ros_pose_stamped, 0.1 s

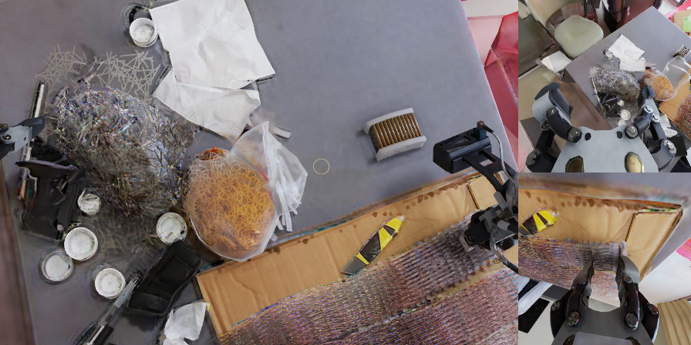R 410 -260 22, -10 18 -98, 52 -83 -20, 40. L 461 339 247, 80 -23 -56, -28 -96 -1, 120. Camera 186 12 1052, 26 3 -96, 11 -99 0
right_pose: {position: {x: 0.4100, y: -0.2596, z: 0.0224}, orientation: {x: -0.956, y: -0.274, z: 0.025, w: 0.099}}
right_gripper: {position: 0.0396}
left_pose: {position: {x: 0.4605, y: 0.3392, z: 0.2473}, orientation: {x: 0.873, y: -0.128, z: 0.467, w: 0.064}}
left_gripper: {position: 0.1202}

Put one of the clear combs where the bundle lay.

right_pose: {position: {x: 0.4084, y: -0.2616, z: 0.0254}, orientation: {x: -0.957, y: -0.273, z: 0.025, w: 0.094}}
right_gripper: {position: 0.0247}
